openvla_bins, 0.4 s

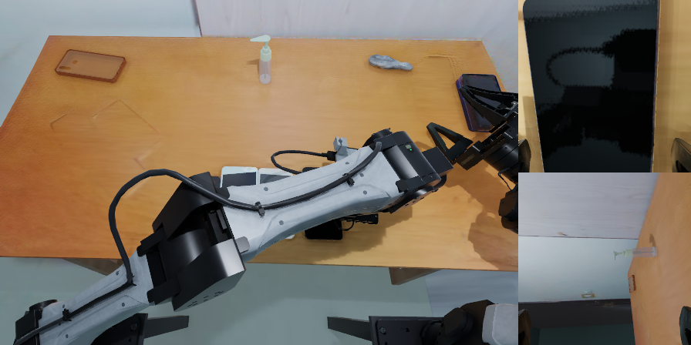R 329 -104 489, -62 -70 35, -1 46 89, 94. L 133 64 560, -15 21 97, 98 12 13, 88. Camera 554, 0 -43 -90

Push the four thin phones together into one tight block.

128 128 128 128 128 128 244 105 127 123 133 102 134 232
